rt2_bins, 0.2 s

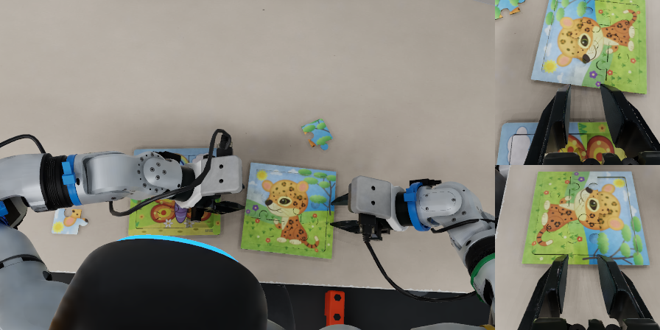R 216 -165 23, -3 74 -67, 100 3 -1, 29. L 218 -8 35, 11 -70 -70, -99 -16 1, 29. Camera 64 -44 672, 31 4 -95, 14 -99 0

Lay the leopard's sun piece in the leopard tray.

0 128 128 128 128 128 128 161 128 150 130 131 129 156 96
